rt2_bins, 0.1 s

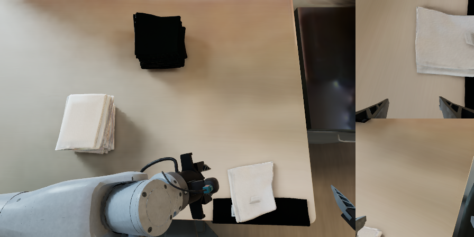R 249 -407 202, 75 30 -58, 37 -93 1, 82. L 253 -73 162, 12 -57 -81, -98 -21 0, 39. Camera 304 -5 693, 20 3 -98, 1 -100 -3

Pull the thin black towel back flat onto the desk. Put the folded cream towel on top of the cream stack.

0 128 128 128 128 128 128 2 128 126 128 129 128 126 137
